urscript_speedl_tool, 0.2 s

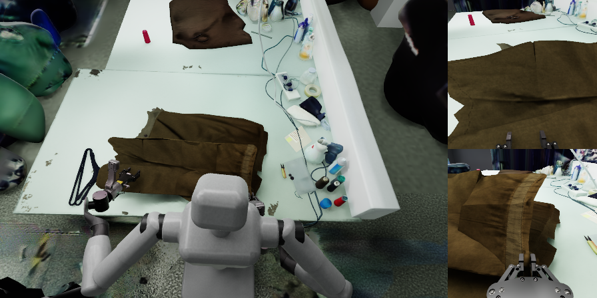R 164 1163 378, -13 20 97, 99 0 13, 11. L -460 1152 503, 24 53 81, 96 -1 -28, 49. Camera 1288, 2 87 49, 100 -2 0

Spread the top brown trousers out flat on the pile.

speedl(in_tool([0.008, 0.002, 0.002, 0.00, 0.00, 0.00]), a=5) # right
rq_move(255) # right
speedl(in_tool([0.000, 0.000, 0.000, 0.00, 0.00, 0.00]), a=5) # left
rq_move(75) # left
